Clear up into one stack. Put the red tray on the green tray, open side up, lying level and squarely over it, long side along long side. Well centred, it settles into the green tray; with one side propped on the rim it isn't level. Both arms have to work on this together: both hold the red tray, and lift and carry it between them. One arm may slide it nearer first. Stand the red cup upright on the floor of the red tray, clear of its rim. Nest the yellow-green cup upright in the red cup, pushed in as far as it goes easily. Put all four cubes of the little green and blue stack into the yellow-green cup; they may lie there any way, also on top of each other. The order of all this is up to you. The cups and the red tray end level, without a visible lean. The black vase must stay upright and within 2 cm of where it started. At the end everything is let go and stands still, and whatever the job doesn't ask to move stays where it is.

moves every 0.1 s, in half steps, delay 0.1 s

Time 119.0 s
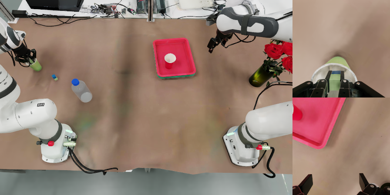C565 R601696418503600497586499552088e631590310 L306744435500600500584500554020e355604356

R519498490505500507500 L499496497
R521498491504500505500 L499496497
R521498491504500505500 L502494496
R518498492504500505500 L502494496
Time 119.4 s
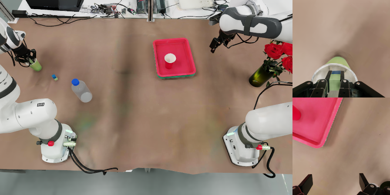C565 R603695417502600498587499550088e631590308 L306744435500600500584500555020e355604356

R515500492503500506500 L504494497
R510502494503498506500 L504494497
R506502494504498505500 L504494497
R503504495504498505500 L501494498
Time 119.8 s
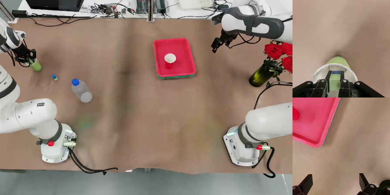C565 R605694416502600498587499549088e631590306 L306744435500600500584500555020e355604355

R502504496 L501496498
R502504496
R502504496
R502504496
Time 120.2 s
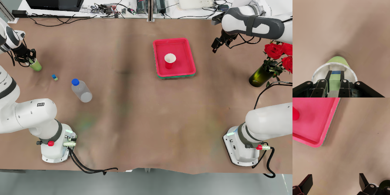C565 R605694416502600499587499549088e631590306 L306743435500600500584500555020e355603355

R502504496
R503502495
R502500496
hold
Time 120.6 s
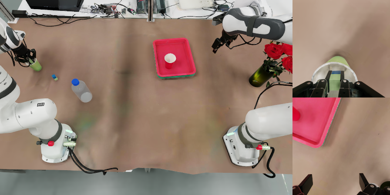C565 R606695416500600500587500549088e631590305 L306743435500600500584500555020e355603355

hold
hold
hold
hold
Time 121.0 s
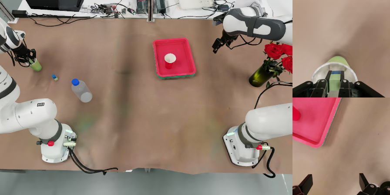C565 R606695416500600500587500550088e631590304 L306743435500600500584500555020e355603355

hold
hold
hold
L501500498499500502514
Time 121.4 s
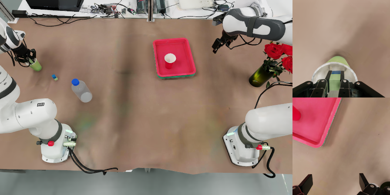C565 R605695416500600500587500550088e631590304 L306743435500600500584500555020e355603355

L501500498499500502507
L500500500499500502507
hold
hold
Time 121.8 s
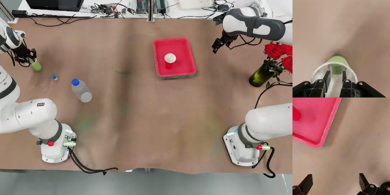C565 R605695416500600500587500550088e631590304 L306743435500600500584500555026e355603355

hold
hold
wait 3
L498478499
L500456500
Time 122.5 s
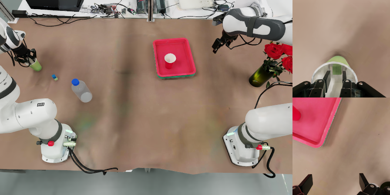C565 R605695416500600500587500550088e631590304 L306743435500600500584500554027e355603355

L504418497
L506388492
L531396476
L552416462
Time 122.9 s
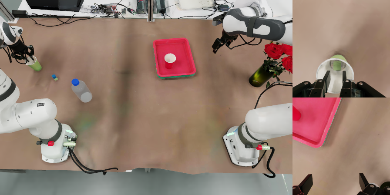C565 R605695416500600500587500550088e631590304 L307736436499600501585501553027e356600351

L560448455
L575474445
L580490438
L579494440
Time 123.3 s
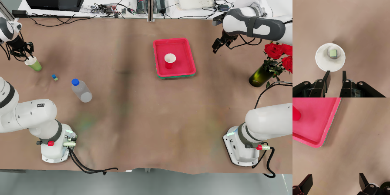C565 R605695416500600500587500550088e631590304 L315725431499600501585501553027e361595339

L581494441498498499515
L582492444500498500515
L576492450503496499513
L576498450
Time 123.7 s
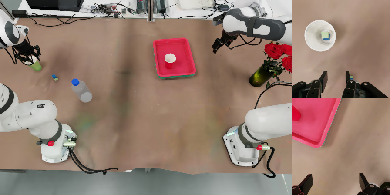C565 R605695416500600500587500550088e631590304 L327724423500600499585501553040e364592331

L578506451
L573510453
L558524463
L541532474
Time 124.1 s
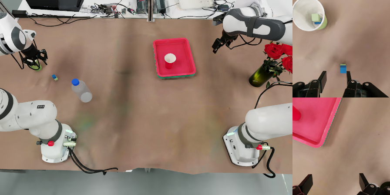C565 R605695416500600500587500550088e631590304 L338726416500600499585500553042e366590324

L526536485
L518534492
L515530497
L510522503
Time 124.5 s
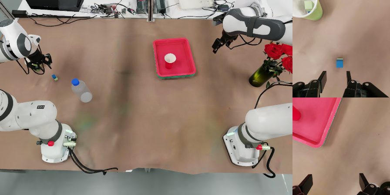C565 R605695416500600500587500550088e631590304 L343730412500600500585500553042e367590322

L505522507
L502524510
L501526512
L501530512
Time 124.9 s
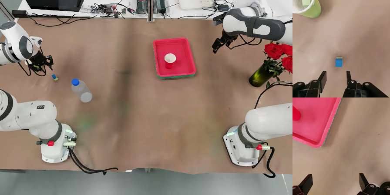C565 R605695416500600500587500550088e631590304 L344732411500600500585500553042e367590323

L501530512
L501526512
L501520512
L501514512
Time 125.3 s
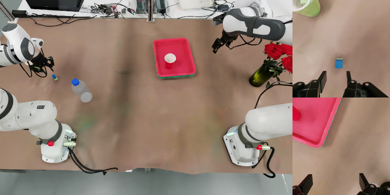C565 R605695416500600500587500550088e631590304 L344735411500600500585500553042e367590325

L502510513
L502508513
L501506512
L501506512
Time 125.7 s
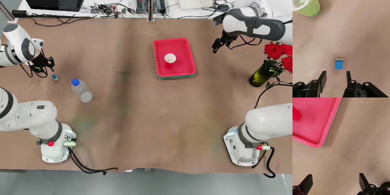C565 R605695416500600500587500550088e631590304 L344736411500600500585500553042e367591326

L501506512
L501506512
L501506512
L501504512
L502504510
L500502509
L500502509
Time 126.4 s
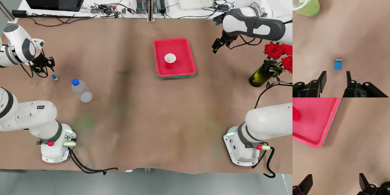C565 R605695416500600500587500550088e631590304 L344737411499600500584500554042e367591327

L500500509
L500500509
L500500509
L500500509
L500500509
L501500507
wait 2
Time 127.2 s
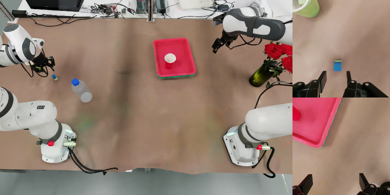C565 R605695416500600500587500550088e631590304 L344737413500600500584500554042e366591327

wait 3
L499516497500502500500
L500532496500504500500
L500548496
L498560495
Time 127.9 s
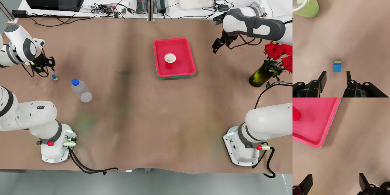C565 R605695416500600500587500550088e631590304 L344738413500600500584500555042e366591329

L499562493
L499558493498506499500
L499542493500508500500
L498534495500508500500
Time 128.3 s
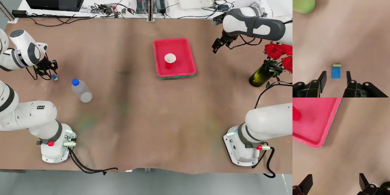C565 R605695416500600500587500550088e631590304 L344747412500600500583501555042e365593337

L498528499502506501500
L498526499502506501500
L500522500501506498500
L501522498501506498500
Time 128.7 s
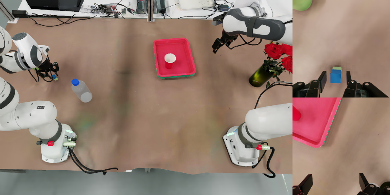C565 R605695416500600500587500550088e631590304 L344751412499600499584501555042e365595341

L500520500501506498500
L497520501502506501500
L497520501502506501500
L497514501500506500500
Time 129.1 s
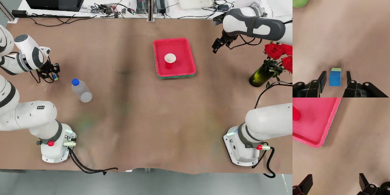C565 R605695416500600500587500550088e631590304 L344754412499600499583501555042e365596344

L499508502500506500500
L498504504501506498500
L498500504503506499500
L499500502503506499500
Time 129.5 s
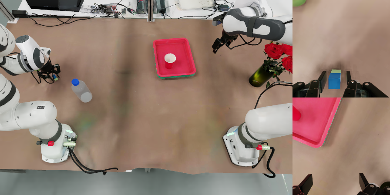C565 R605695416500600500587500550088e631590304 L344755412499600499583501555042e364597345

L498500499502506501500
L498500499500506500460
L498500499500506500460
L498500499500506500461
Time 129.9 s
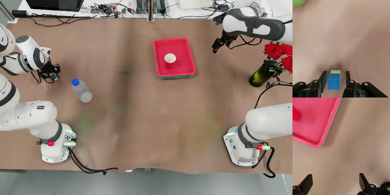C565 R605695416500600500587500550088e631590304 L344755412499600499583501555034e364597346

L499500497500506500470
L499500497500506500480
L499500497500506500480
L497500496500506500480
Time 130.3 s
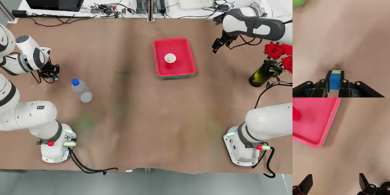C565 R605695416500600500587500550088e631590304 L344755412499600499584501555020e364597346

hold
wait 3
L497478496
L497454496
L496414498
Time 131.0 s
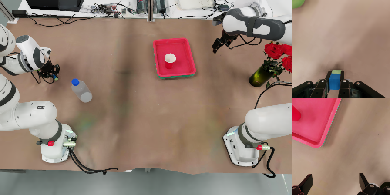C565 R605695416500600500587500550088e631590304 L344755413499600500585501553020e364596344

L495376497
L471362507
L449360516
L429388523
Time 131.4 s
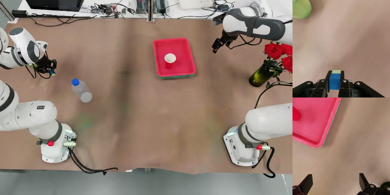C565 R605695416500600500587500550088e631590304 L343742415500600500586500552020e365593336

L420418528
L421446528
L421460530
L419464536
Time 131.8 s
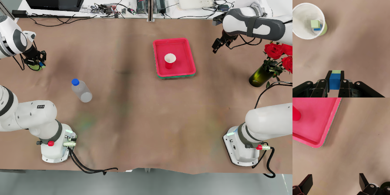C565 R605695416500600500587500550088e631590304 L333729421500600502585499553020e365591330

L421468537
L419470541
L416472544
L421474542
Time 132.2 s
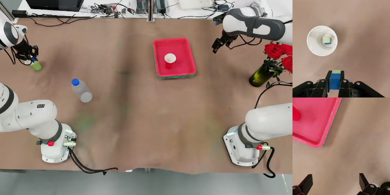C565 R605695416500600500587500550088e631590304 L322724426499600502585500552020e363593333

L427488538
L439502533
L449510527
L458514523
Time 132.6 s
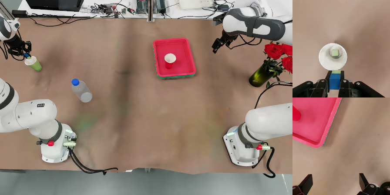C565 R605695416500600500587500550088e631590304 L312722432498600501585501552020e360595339

L466510518
L476512510
L485512503
L491514500
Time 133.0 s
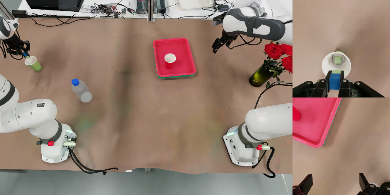C565 R605695416500600500587500550088e631590304 L307724435498600501585501552020e358597344

L495514497
L494514499
L494510499
L493506501
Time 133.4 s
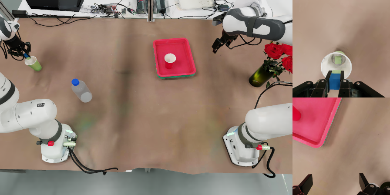C565 R605695416500600500587500550088e631590304 L307727435499600499585501552020e358598346

L492502502
L492498502
L491496504
L492496502
L492496502
L492498502
L492498502
L492498502
L492498502
L492498502
L493498501
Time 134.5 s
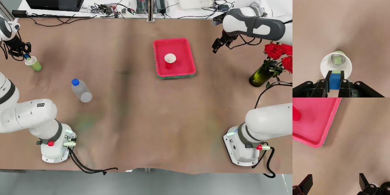C565 R605695416500600500587500550088e631590304 L307728435499600499585501552020e358598346

L493498501
hold
hold
hold
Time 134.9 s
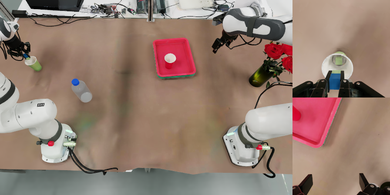C565 R605695416500600500587500550088e631590304 L306727435499600499585501553020e357598347

hold
L500516500
L499530502
L500544500
L500552500
L501542498
L502536496
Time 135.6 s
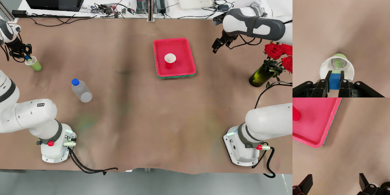C565 R605695416500600500587500550088e631590304 L306733435499600499585501553020e357600350

L504530497
L504526497
L505522498
L505520498
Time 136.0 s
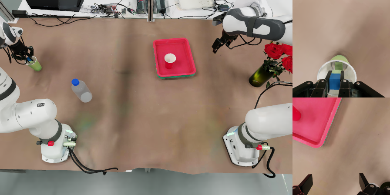C565 R605695416500600500587500550088e631590304 L305738435499600499585501553020e356602353

L506520497
L506520497
L506520497
L508514498
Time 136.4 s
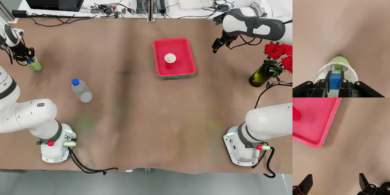C565 R605695416500600500587500550088e631590304 L305741435499600499585501553020e355603354

L508508498
L508502498
L508500498
L508500498
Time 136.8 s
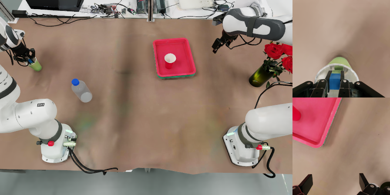C565 R605695416500600500587500550088e631590304 L305742435499600499585501553020e355603355

L508500498
L506500497
L506498497
L505498496
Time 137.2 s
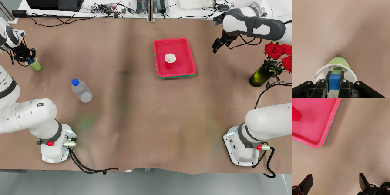C565 R605695416500600500587500550088e631590304 L306742436499600499585501553020e355603355

L503496495
L502496496
L502496496
L502494496
L502494496
L502494496
L502494496
L502494496
L502494496
L502494496
L502496496
L501496498
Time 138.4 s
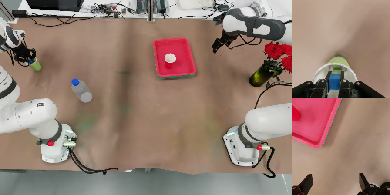C565 R605695416500600500587500550088e631590304 L306742435499600499585501553020e355603355

hold
hold
hold
hold
L501502498500500500514
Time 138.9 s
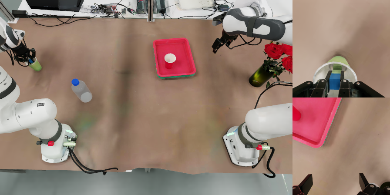C565 R605695416500600500587500550088e631590304 L306742435499600500585501553020e355603354

L501500498500500500507
L500500500500500500507
hold
hold
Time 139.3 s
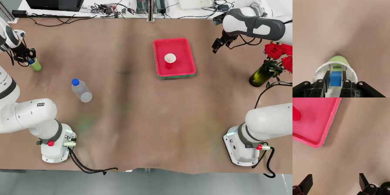C565 R605695416500600500587500550088e631590304 L306742435499600500585501553026e355603354

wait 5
L499478502507502504500
L499456502514502508500
L502418496525506513500
L506390489531508519500
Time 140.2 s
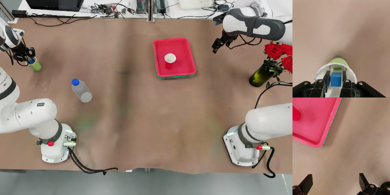C565 R605695416500600500587500550088e631590304 L305739437497600504585500552027e356601351

L520380463536510521500
L532382440539510525500
L531436442531508519500
L527484453519504510500
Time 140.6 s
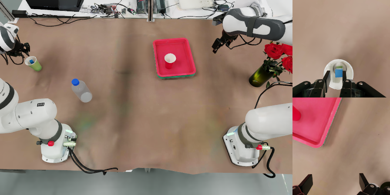C565 R605695416500600500587500550088e631590304 L305723435487597523588500548027e360594337

L519522474511500506500
L509536491504502505500
L503534504
L497530510501502503540
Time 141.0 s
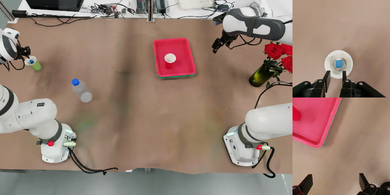C565 R605695416500600500587500550088e631590304 L309723430484594530588500547027e362592329

L494528515501500503540
L494530515499500502540
L494532515500500500540
L493532517500500500540
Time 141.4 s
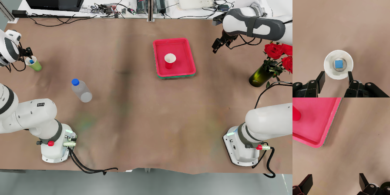C565 R605695416500600500587500550088e631590304 L308726430484594531588500547052e362592331

L493526517500500500531
L496520516497500501522
L498514517497500501512
L498510517
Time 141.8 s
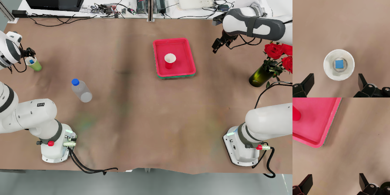C565 R605695416500600500587500550088e631590304 L308728430484594531588500547086e361593333

L495510518
L495510518
L495510518
L495510518
L495510518
L495510518
L494508515
L494508511
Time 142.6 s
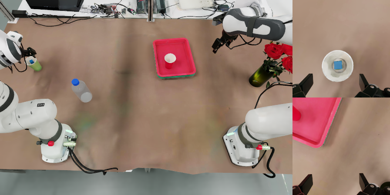C565 R605695416500600500587500550088e631590304 L308729431484594531589500546088e361593334

L495504504
L497502501
hold
hold
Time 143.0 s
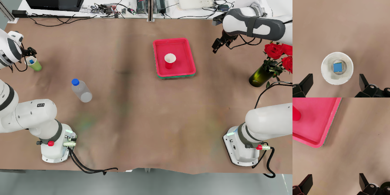C565 R605695416500600500587500550088e631590304 L308730432484594530589501546088e360594337

hold
L495512504
L495524509
L492536514
L493542517
L496536516
L495532513
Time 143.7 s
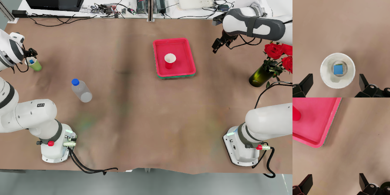C565 R605695416500600500587500550088e631590304 L307734433483594529588501548088e360595340

L493526512
L493522510
L492516507
L492516507
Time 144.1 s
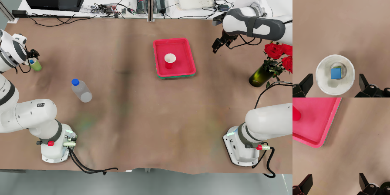C565 R605695416500600500587500550088e631590304 L307737434483594529588501548088e359597345

L492516507
L494518508
L494516506
L495510504
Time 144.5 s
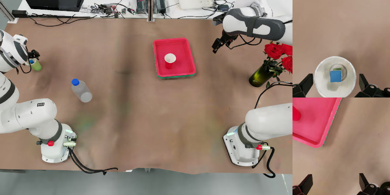C565 R605695416500600500587500550088e631590304 L306740435483594529588501548088e358598347

L496506503
L497500501
hold
hold
